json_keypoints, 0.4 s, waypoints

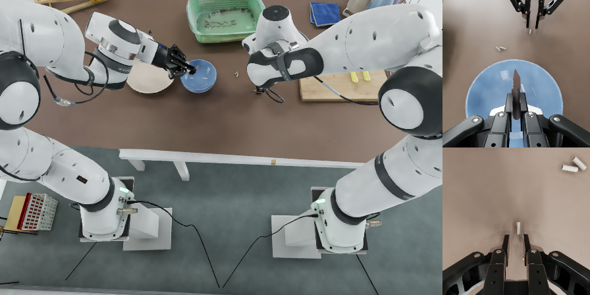R 396 -120 21, -3 1 -100, 99 -10 -3, 21. L 417 126 88, 7 -76 -65, -100 -10 0, 11. Camera -199 -11 923, 37 2 -93, 5 -100 0
{"right": {"points": [399.2, -121.7, 140.7, 376.0, -118.2, 21.3, 416.3, -122.3, 20.2]}, "left": {"points": [408.3, 217.2, 165.8, 401.3, 124.5, 88.3, 432.0, 127.5, 88.2]}}

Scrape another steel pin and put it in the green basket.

{"right": {"points": [399.1, -114.2, 131.6, 379.2, -111.9, 11.6, 419.1, -116.0, 11.6]}, "left": {"points": [408.2, 217.4, 165.8, 406.6, 125.2, 88.4, 426.6, 127.1, 88.3]}}
